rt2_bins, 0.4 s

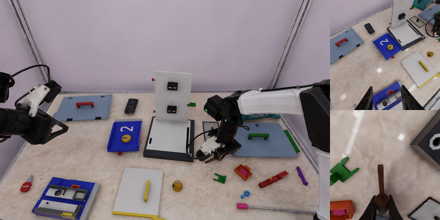R 307 -191 31, -4 7 -100, 87 49 0, 17. L 239 294 265, 60 -43 -68, -58 -82 0, 43. Camera -174 19 664, 76 -2 -65, -2 -100 0

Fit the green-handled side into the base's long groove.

0 128 128 128 128 128 128 255 128 128 128 128 128 128 136
